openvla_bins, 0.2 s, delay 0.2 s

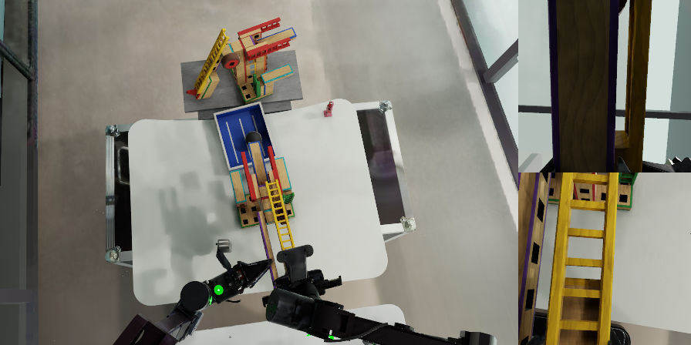R 82 232 944, -11 -23 97, 98 -21 6, 31. L 22 218 983, 89 -43 14, -1 -33 -95, 31. Camera 1200, 0 -29 -96

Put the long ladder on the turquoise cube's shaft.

128 128 127 128 128 128 42 128 128 128 128 128 128 42
